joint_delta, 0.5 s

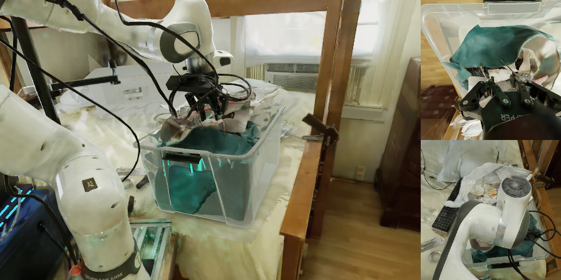R joints 34 -33 21 -147 15 125 -19, 356 -227 334, 15 -9 -98, 42 91 -2, 43. Camera -411 -270 657, 89 6 -46, 3 -100 -6

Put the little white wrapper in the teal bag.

R504513489466513563474490
